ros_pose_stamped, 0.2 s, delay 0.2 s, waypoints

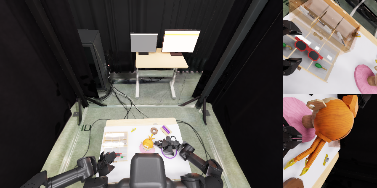R 400 -124 44, 23 92 -31, 97 -24 0, 0. L 281 261 100, 58 -24 -78, -73 -58 -36, 51. Camera -42 38 1211, 68 -4 -73, -3 -100 2
right_pose: {position: {x: 0.4003, y: -0.1242, z: 0.0445}, orientation: {x: -0.637, y: -0.499, z: -0.463, w: 0.361}}
right_gripper: {position: 0.0000}
left_pose: {position: {x: 0.2812, y: 0.2612, z: 0.0996}, orientation: {x: -0.825, y: 0.457, z: -0.331, w: 0.036}}
left_gripper: {position: 0.0513}

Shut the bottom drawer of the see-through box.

right_pose: {position: {x: 0.3998, y: -0.1231, z: 0.0440}, orientation: {x: -0.640, y: -0.501, z: -0.460, w: 0.357}}
left_pose: {position: {x: 0.2610, y: 0.2518, z: 0.0846}, orientation: {x: -0.860, y: 0.325, z: -0.392, w: 0.026}}
left_gripper: {position: 0.0545}
